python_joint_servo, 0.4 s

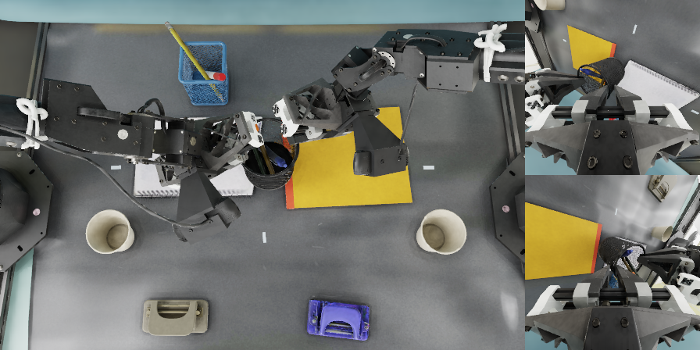R joints -20 3 23 29 44 -149, 88 -43 135, -18 47 -87, -30 81 50, 11. L joints 4 0 28 16 34 64, 58 45 133, 18 -46 -87, -27 83 -49, 11. Camera -160 -8 785, 28 3 -96, 1 -100 -2
right.servo_j([-0.355, 0.056, 0.401, 0.501, 0.764, -2.593])
right.gripper.move(0.011)
left.servo_j([0.063, 0.000, 0.490, 0.271, 0.601, 1.123])
left.gripper.move(0.011)

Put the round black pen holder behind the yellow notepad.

right.servo_j([-0.517, -0.003, 0.473, 0.519, 0.769, -2.641])
right.gripper.move(0.000)
left.servo_j([0.264, 0.118, 0.329, -0.017, 0.600, 1.614])
left.gripper.move(0.000)
